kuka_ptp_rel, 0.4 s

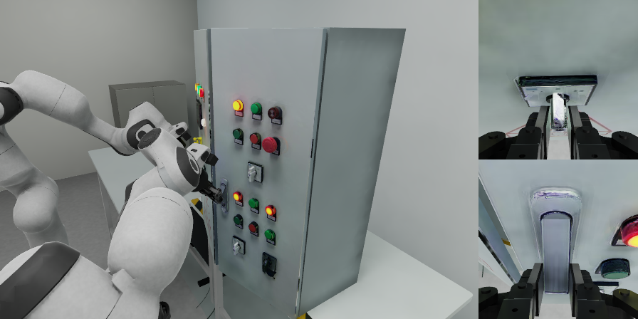R joints 94 -62 -60 -145 -84 123 13, 486 -56 356, 61 19 -77, 30 -95 1, 19. L joints -7 -20 3 -146 -28 159 -7, 539 205 336, 55 -22 -80, -33 -94 3, 13. Camera 106 -818 835, 48 79 -38, 85 -52 0

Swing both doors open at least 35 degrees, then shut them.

R: PTP_REL {A1 -7.61, A2 -10.38, A3 1.43, A4 -6.30, A5 5.25, A6 -0.73, A7 -15.08}
R: GRIP(0.0)
L: PTP_REL {A1 -2.88, A2 -3.22, A3 7.80, A4 -0.52, A5 -1.70, A6 -7.27, A7 13.40}
L: GRIP(0.2)
